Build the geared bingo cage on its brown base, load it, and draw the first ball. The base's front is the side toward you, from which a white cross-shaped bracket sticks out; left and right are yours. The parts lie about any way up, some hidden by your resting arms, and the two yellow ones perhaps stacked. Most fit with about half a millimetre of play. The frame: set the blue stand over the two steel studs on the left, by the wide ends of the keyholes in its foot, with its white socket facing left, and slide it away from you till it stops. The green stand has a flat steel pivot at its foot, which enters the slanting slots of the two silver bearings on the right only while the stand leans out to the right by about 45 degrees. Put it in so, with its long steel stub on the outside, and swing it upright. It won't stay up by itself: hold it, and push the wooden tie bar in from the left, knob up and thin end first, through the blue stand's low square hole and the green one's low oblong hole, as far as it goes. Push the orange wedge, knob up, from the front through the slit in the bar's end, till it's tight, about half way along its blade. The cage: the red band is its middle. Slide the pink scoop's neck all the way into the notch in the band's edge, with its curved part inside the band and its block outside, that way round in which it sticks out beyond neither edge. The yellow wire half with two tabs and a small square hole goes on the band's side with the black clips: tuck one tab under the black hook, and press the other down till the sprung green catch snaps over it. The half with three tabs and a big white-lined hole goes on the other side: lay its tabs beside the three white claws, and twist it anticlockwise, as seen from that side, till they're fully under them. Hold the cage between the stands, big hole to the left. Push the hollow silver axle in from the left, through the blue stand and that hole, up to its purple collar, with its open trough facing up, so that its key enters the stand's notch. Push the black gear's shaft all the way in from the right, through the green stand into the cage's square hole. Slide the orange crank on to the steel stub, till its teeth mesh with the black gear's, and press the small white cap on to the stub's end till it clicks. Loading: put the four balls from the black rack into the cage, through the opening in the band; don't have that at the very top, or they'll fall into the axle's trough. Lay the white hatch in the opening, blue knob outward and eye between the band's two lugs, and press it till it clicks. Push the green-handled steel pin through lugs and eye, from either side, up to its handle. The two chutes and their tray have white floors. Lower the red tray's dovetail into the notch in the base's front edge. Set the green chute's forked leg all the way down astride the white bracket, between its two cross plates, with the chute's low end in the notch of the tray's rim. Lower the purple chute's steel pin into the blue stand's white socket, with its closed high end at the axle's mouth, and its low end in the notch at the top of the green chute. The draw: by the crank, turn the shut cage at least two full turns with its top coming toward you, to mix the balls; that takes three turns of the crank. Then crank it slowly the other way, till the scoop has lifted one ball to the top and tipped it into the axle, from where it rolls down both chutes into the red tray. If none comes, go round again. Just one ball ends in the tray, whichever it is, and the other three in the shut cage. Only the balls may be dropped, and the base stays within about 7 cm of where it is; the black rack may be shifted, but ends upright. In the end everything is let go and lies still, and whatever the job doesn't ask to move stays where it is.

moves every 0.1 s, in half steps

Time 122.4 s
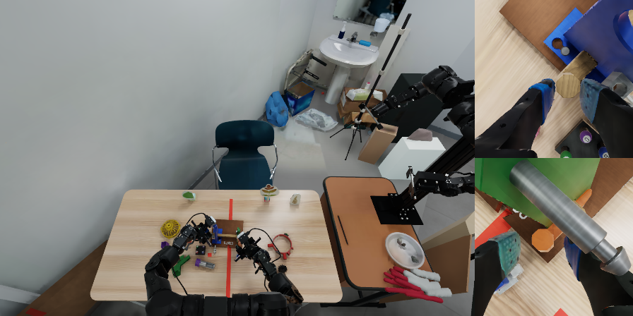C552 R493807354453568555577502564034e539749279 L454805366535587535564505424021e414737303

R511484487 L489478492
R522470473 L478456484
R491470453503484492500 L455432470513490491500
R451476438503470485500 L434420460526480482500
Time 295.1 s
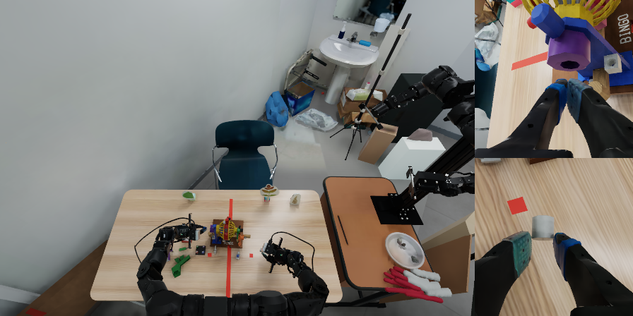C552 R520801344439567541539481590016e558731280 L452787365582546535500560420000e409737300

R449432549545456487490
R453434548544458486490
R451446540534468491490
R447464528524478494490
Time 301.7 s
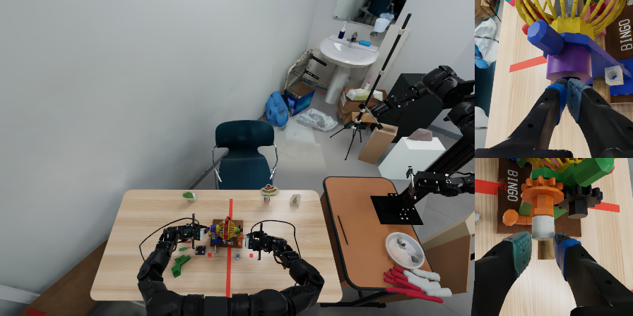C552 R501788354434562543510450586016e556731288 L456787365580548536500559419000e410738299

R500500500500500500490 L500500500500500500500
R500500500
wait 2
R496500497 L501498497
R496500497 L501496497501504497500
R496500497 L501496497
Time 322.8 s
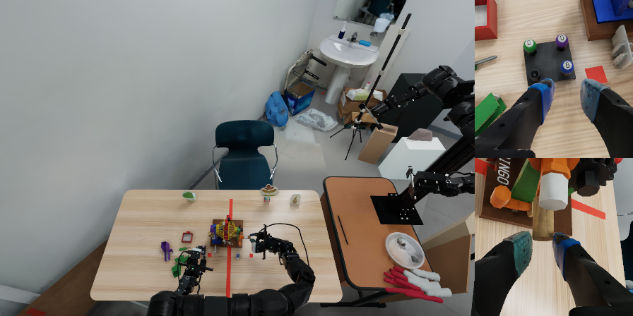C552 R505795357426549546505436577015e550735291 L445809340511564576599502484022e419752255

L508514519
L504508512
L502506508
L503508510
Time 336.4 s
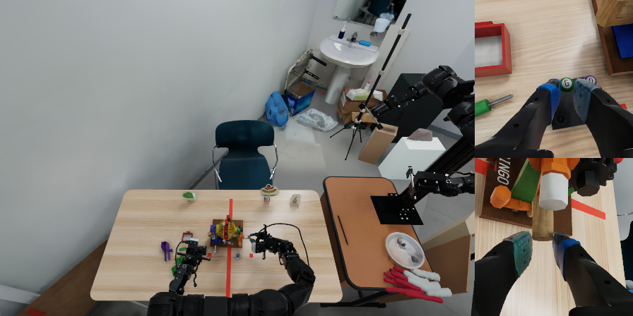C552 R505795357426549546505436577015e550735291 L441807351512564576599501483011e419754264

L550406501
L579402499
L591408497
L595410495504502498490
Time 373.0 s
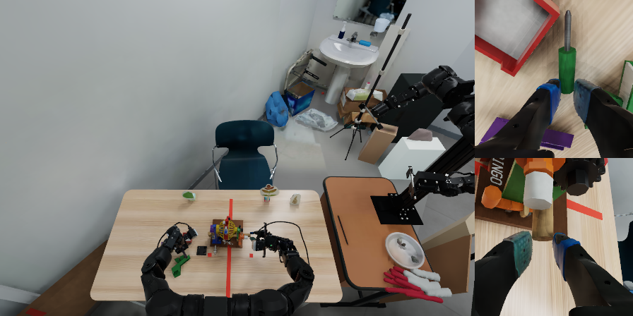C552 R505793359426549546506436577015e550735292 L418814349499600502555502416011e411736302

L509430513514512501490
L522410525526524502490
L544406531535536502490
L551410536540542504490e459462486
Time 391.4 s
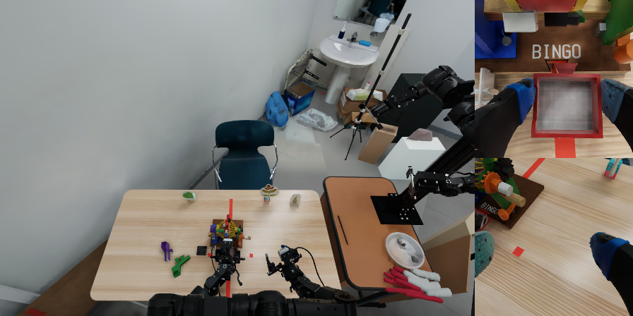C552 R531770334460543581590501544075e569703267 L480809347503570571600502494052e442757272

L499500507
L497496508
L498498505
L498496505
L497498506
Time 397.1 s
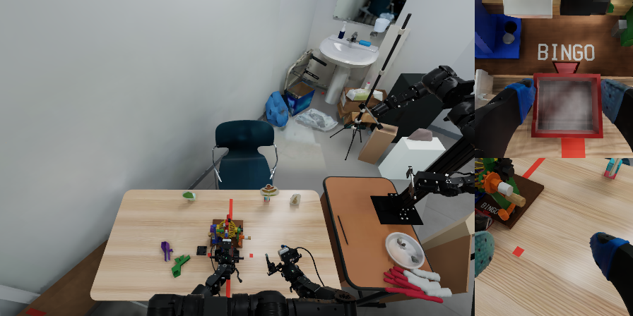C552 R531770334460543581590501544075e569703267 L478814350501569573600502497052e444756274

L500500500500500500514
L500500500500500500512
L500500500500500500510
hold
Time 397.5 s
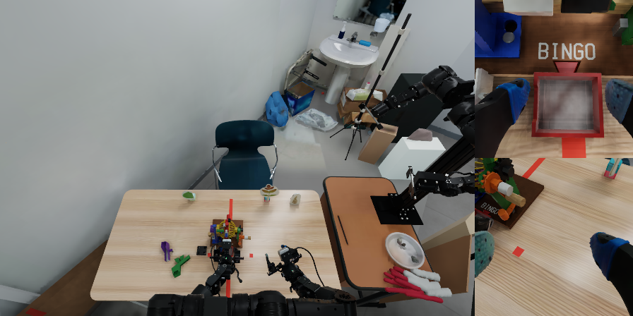C552 R531770334460543581590501544075e569703267 L478815349501569572600502497062e444756273

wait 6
L498484483
L498468467
L478466458495496498500
L450476456487492498500
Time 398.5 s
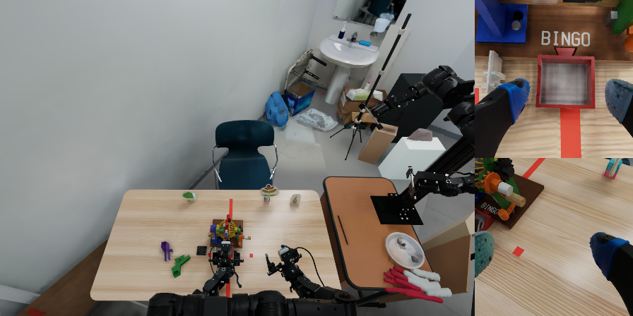C552 R531770334460543581590501544075e569703267 L476809343500572570600500499063e440757268

L442480463490490498500
L440484468489488497493
L436488468485486497493e480496458
L429490472484484499500e487494459
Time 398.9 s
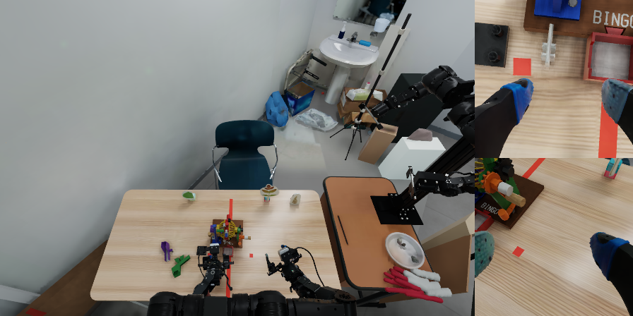C552 R531770334460543581590501544075e569703267 L463807337495578562600499509056e433756261

L430492469483484498500
L430490469485486497500
L429490472486486499500
L432490470485488497500e495492469
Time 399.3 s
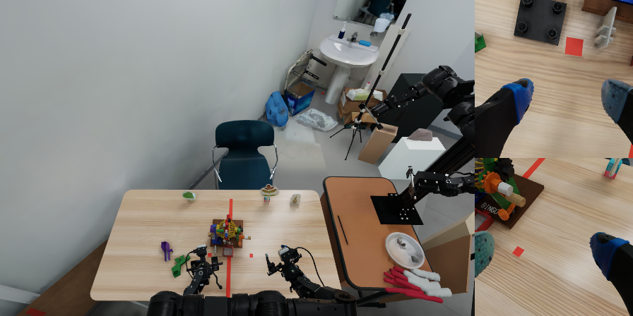C552 R531770334460543581590501544075e569703267 L450805332491585552598499518056e428755256

L432490470483486498500e503492467
L430492469483484498500
L435490471485486497500
L428490470484486499500
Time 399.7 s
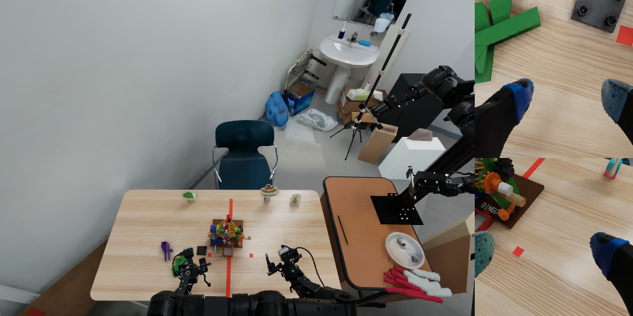C552 R531770334460543581590501544075e569703267 L436804326489591540596499529056e427754252

L430490471486486499500e494494485
L431488473486488499500e500496487
L438490472486486499500
L449492477487490498500
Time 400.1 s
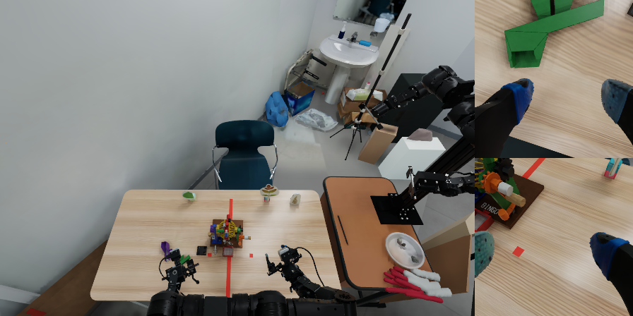C552 R531770334460543581590501544075e569703267 L424802320488595529592500538056e425753250

L456494480490492498500
L471496488494496501500
L484508495
L489518497497500499500
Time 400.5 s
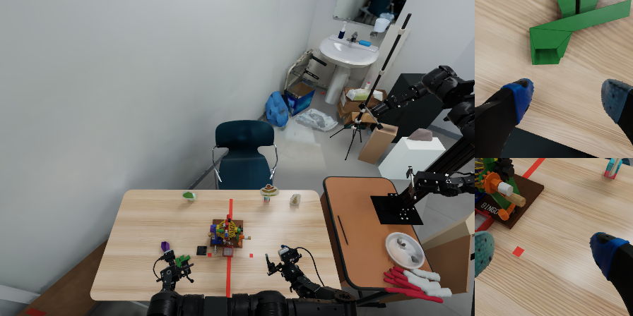C552 R531770334460543581590501544075e569703267 L419802319488596526591501541056e423752250

L486520496
L487516498496498502500
L490514498
L491514500
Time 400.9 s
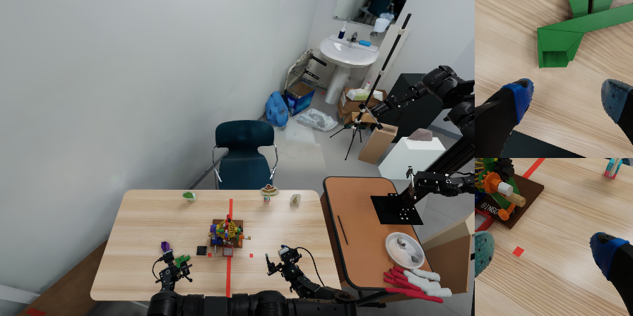C552 R531770334460543581590501544075e569703267 L417805318487596524591502542056e423752251

L492514497
L493510499497500499500
L496506500
L496502500
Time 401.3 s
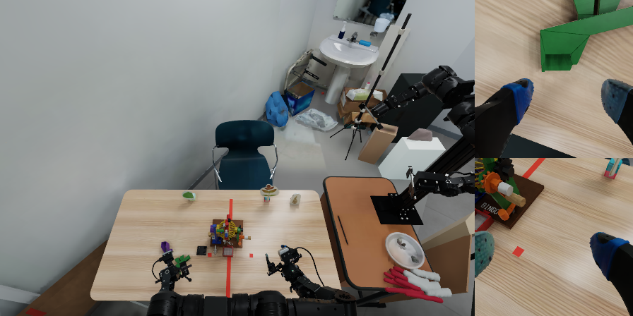C552 R531770334460543581590501544075e569703267 L417807318487596524591502542056e423753251

L495502498
L496502497
L496502497
hold
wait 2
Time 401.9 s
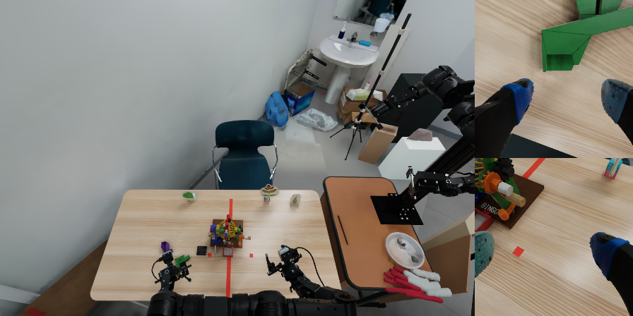C552 R531770334460543581590501544075e569703267 L416807318487596523591502542056e423753251

hold
hold
L498514505
L498526510
L500520509
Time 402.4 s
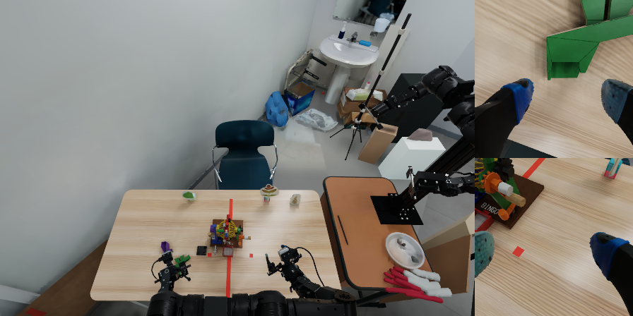C552 R531770334460543581590501544075e569703267 L415810319486596523591503542056e423753252

L502518508
L502520508
L502520508
L506512506
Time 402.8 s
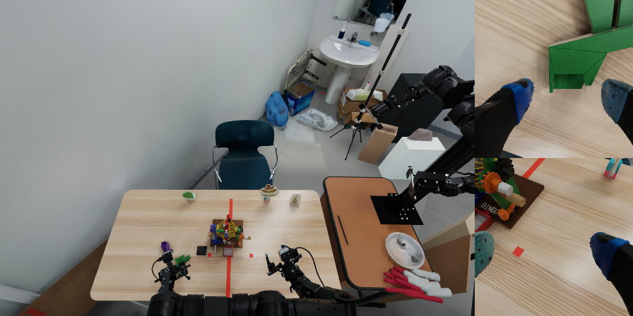C552 R531770334460543581590501544075e569703267 L414813320486596523591504542056e423753254

L506510506
L506512506
L506514506500498500500
L506514506
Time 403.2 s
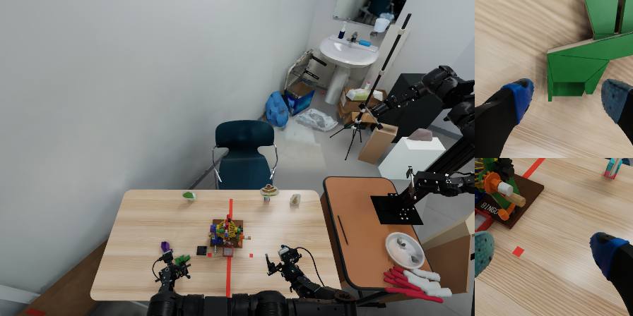C552 R531770334460543581590501544075e569703267 L413815321486596523591504542056e423754255

L506512506
L504506503501500497460
L506502503501500497460
L505500502500500500460
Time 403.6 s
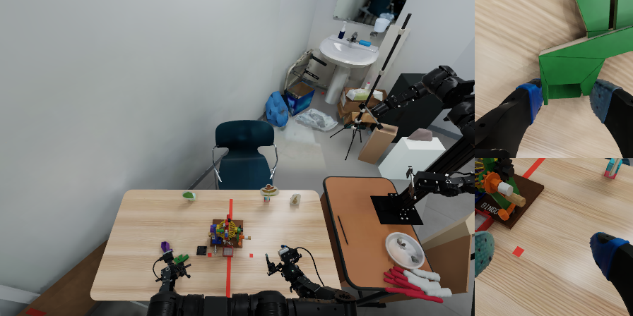C552 R531770334460543581590501544075e569703267 L413817321486596523591503542037e424754256

L505502502500500500463
L505502502500500500463
L505500502500500500463
L504500500
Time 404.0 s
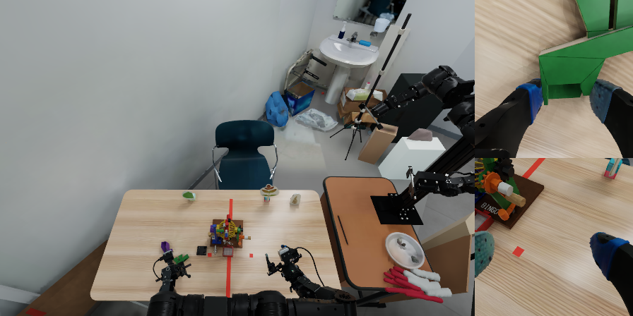C552 R531770334460543581590501544075e569703267 L413817322485596523591504542037e424754256

L504500500
hold
hold
hold
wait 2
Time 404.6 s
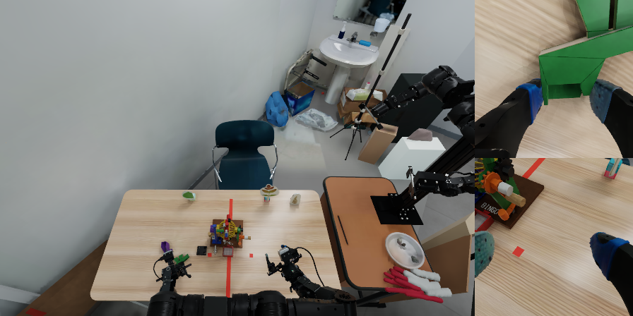C552 R531770334460543581590501544075e569703267 L414817322485596523591504542037e424754256

R481498503516480487460 L500476500
R463498504530458475460 L498454501
R459498508537452471474 L530440509508510489490
R461496512540452472493 L562440510512518480490
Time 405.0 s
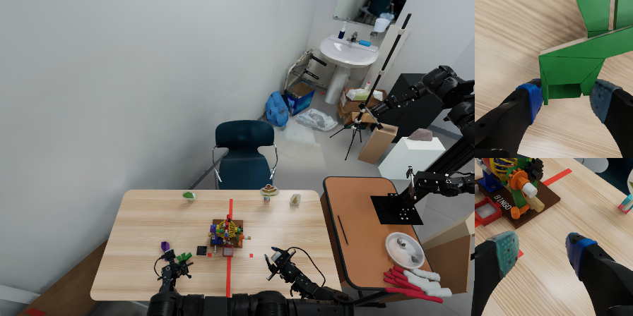C552 R523770333444536574572477566036e568708267 L420809322493597525592496539037e424754254

R459496513540452472500 L587450511515524472490
R461496512540452472500 L595458513517526468490
R461494512540452472500 L604464508516526467490
R462494513540452472500 L601466508515526469490
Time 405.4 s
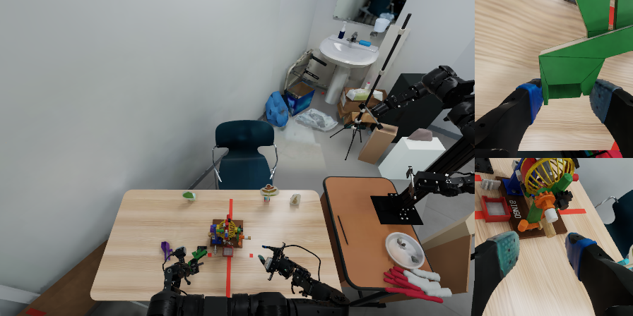C552 R514770333425531559537445575035e567715268 L440801324521592534594472520037e426754252

R460494514540450472500 L603466511516526467490
R460494514540450472500 L603464511516526467490
R460494514540452472500 L601464512517526468490e503504510
R459494513540452472500 L603462516519526467490e502504517
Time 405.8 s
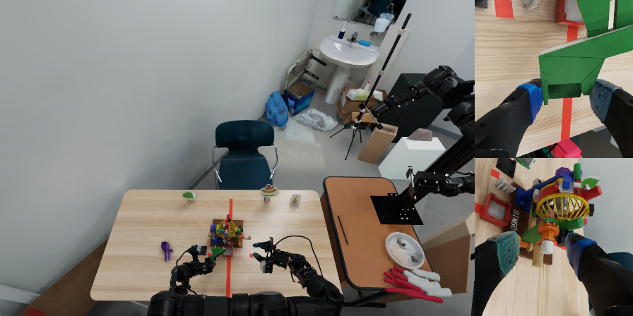C552 R505770334414535538496422563035e565721273 L462793326549579537585447499037e429754252

R458496511538452473500 L557480509510516481490
R459496508538450473500 L511496503
R460496510538450473500 L495502503
R458496511540450472500e479522541 L495500503
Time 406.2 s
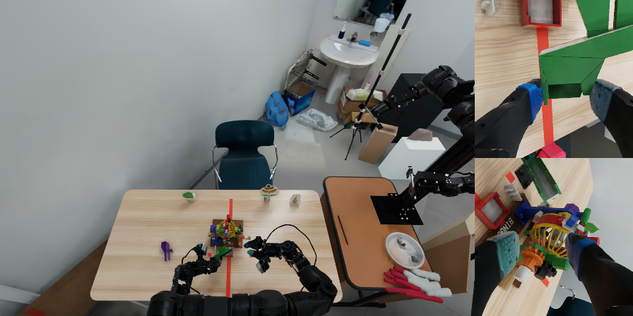C552 R497771333412546516461414532035e562725281 L467792326555575536582443493037e429755254

R458496511540450472500e477520542 L495500503
R456492512538450473500 L495500503e484498504
R447506512530462480500 L495500503e481498503
R438522508522472486500 L496502500
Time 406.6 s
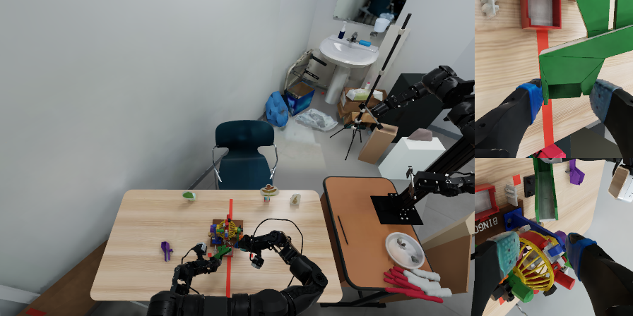C552 R487773334419558502442419497035e557728289 L467792326555575537582443493037e428754254

R459518504511486492500
R485504506505496497500
R499500507
R498498505
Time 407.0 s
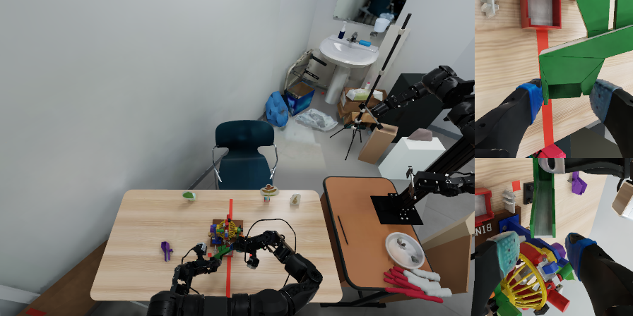C552 R484775334420560500440420492035e555730291 L467792326555575537582443493037e427754254

R498498505
R498498505
R500498504
R500498504
R500498504
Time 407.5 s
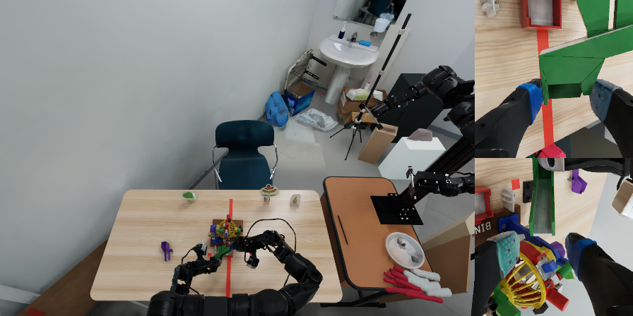C552 R483775334420560500440421491035e554730291 L467792326555575537582443493037e427754254

hold
hold
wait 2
R491510500
R484516499
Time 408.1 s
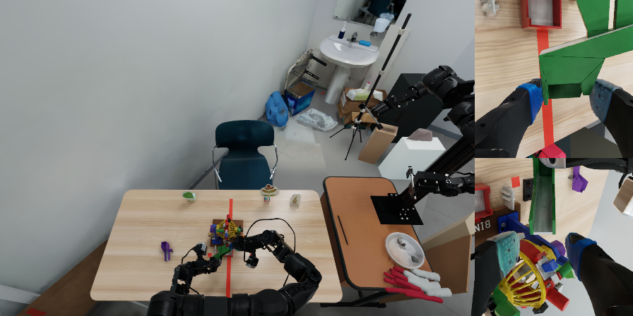C552 R482776335420560501440421491035e554730292 L467792326555575537582443493037e427754254

R482516496
R491512496
R493512495
R491514496497498499500
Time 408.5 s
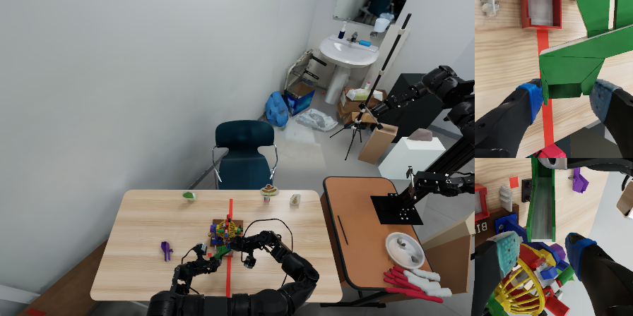C552 R480778335420561501440421491035e552732293 L467792326555575537582443493037e427754254

R488514495
R489512497
R489512497
R492508497
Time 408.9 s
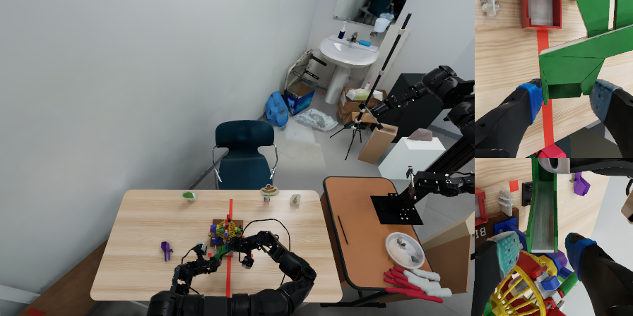C552 R478780335421561500439421491035e551733294 L467792326555575537582443493037e427754254

R497504495497500499465
R500504496499500498465
R500502496500500500478
R501504497498500501478
R501504497498500501478
R500502496
R500502496
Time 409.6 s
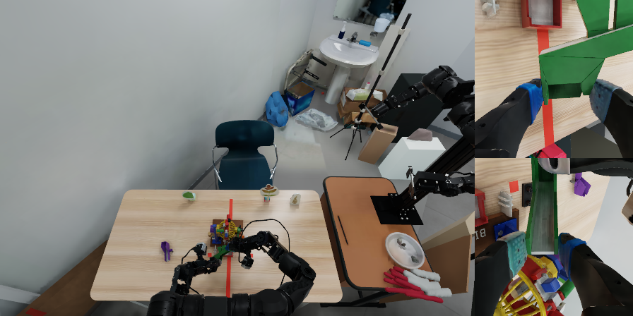C552 R478780335421561500439421491023e550733294 L467792326555575537582443493037e427754254

hold
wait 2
L498500501500500500520
L498500501500500500520
L498500501500500500517
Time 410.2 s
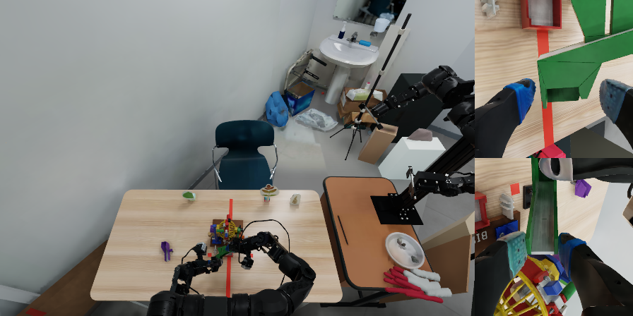C552 R478780335421561500439421492023e550733294 L467792326555575537582443493054e427754254

hold
hold
hold
L485482490
L469462480503500501500
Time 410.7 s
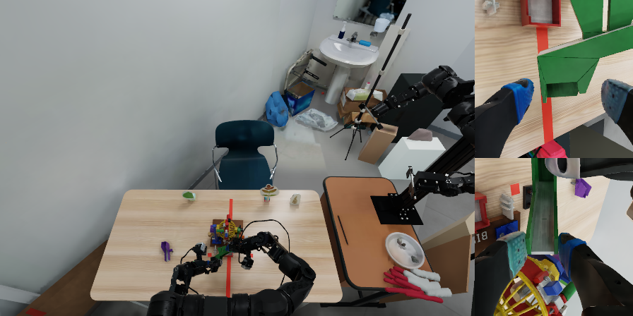C552 R478781335421561500439421492023e550733294 L465789325556575537582442493056e426753252

L466448482533500498500
L472446485560502493500
R510500485483518511490 L483454482567504490492
R518500470467536522490 L485462485567502490492
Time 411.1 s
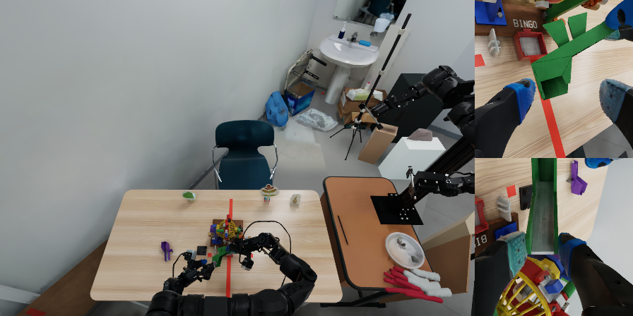C552 R479780333417556502444417502023e552733291 L461777324560549563578447467051e423747239

R529508460457546525490 L487466484567502490495
R526506459455546526490 L487472484565500490500
R524504460457544525490 L505480504551500489500e490500503
R523502463458544524490 L522490525537500492500e481516528
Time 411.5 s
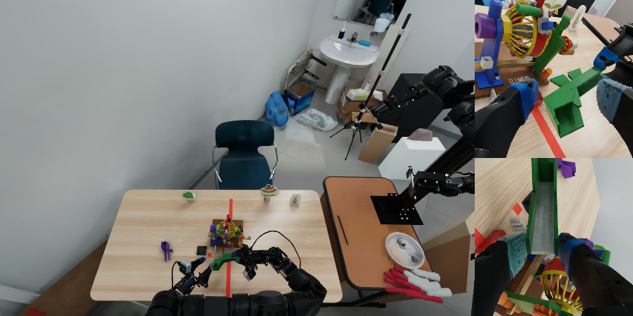C552 R484780326410542515468416543023e557733279 L460771324562513577575461446048e424743234

R517498468460548523490 L522498520520502499500
R511494474462552522490 L510500511505500497500
R500484482466554520490 L502502504e473496510
R493478490467556515490 Le464494512
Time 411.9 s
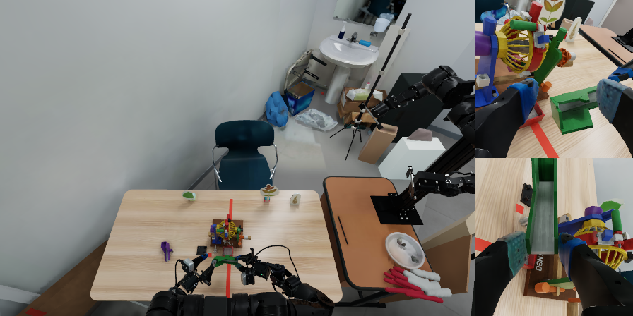C552 R485778324415536540502428570023e560731269 L462770326562508578574463444048e420745238

R488470495471556513490 L503504496
R486470496472556515490 L504502498
R490482494482532509490 Le481496508
R492492493495508503490 Le481496508
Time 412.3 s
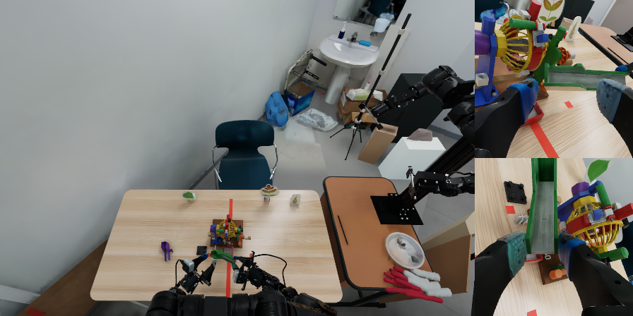C552 R484773324427537558529440575023e561730263 L462770326563508578574463444048e417744239

hold
hold
hold
L506504508
L512506514
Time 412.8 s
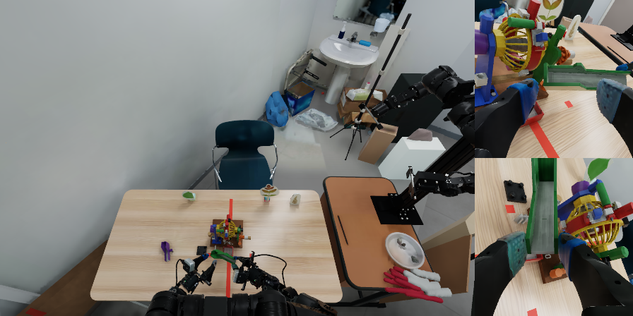C552 R484773324428538558529440575023e561730263 L463771327563508577574464444048e416745240

L513506516
L510504511e486504516
L509504509e483502516
L508504507
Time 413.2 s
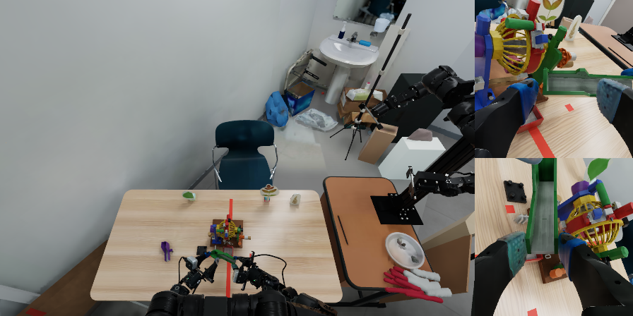C552 R484773324428538558529440575023e561730263 L465772329563508577574463444048e415746243

L508502511
L510502511
L509502509
L506502503499498498460
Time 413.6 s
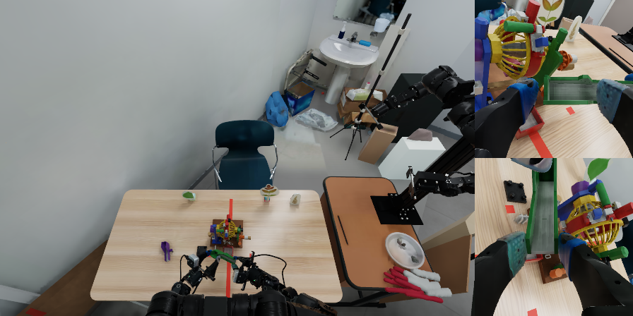C552 R484773324428538558529440575023e561730263 L466772331563508577574464443043e416747244

L503502501500498500460
L500502500498498501464e489498506
L498504501498500501464e489498506
L500502500500500500464
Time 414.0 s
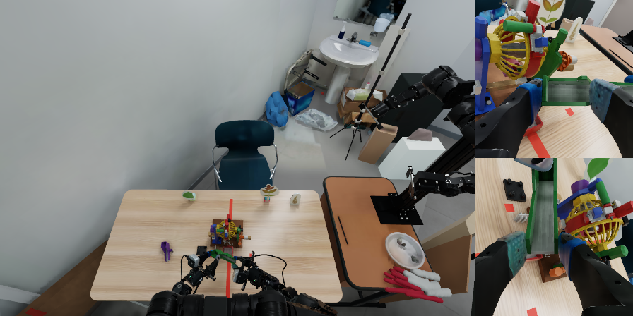C552 R484773324428538558529440575023e561730263 L467772331562508578574463444037e416747245

hold
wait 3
R500500500498500501520
R500500500500500500520
R503500501500500500516
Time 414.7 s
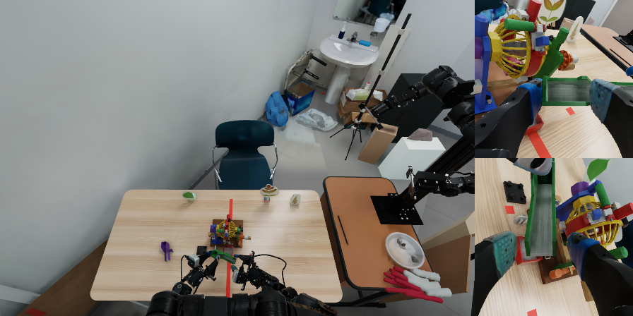C552 R484773324428537558529440575040e561730263 L467772331562508578574463445037e416747245

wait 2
R503502501
hold
R516496492 L486518521483486520490
R530490480 L470538541466472538490
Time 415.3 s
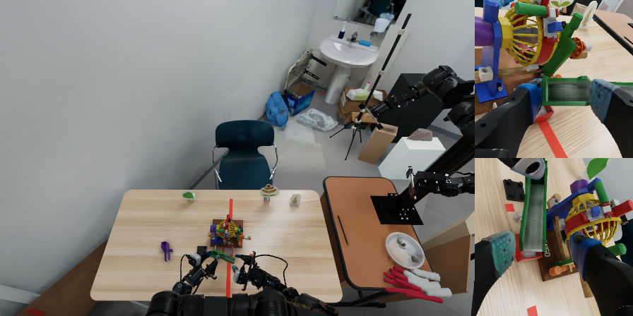C552 R486773323428538558529440575042e561730263 L464777333556523580582467453037e416748245

R516516483497506511500 L463534549463464542490
R494544492492510523500 L464530551466464543490
R472574508486514530500 L466532552464464544490
R460584519486514533500 L470532550463466542490
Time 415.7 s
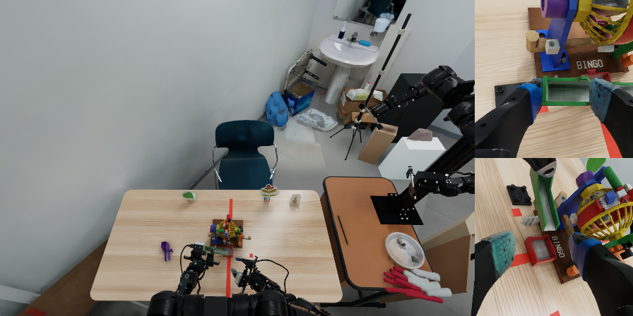C552 R484781323427528562544451575042e556736261 L456786343520559578598490483036e423752252

R456586528487516532533 L479536543473474530490
R458584531488516529533 L486546533480480522490
R455584526488514529520 L491538514487490514490
R454584529489514531500 L501516506493496504490
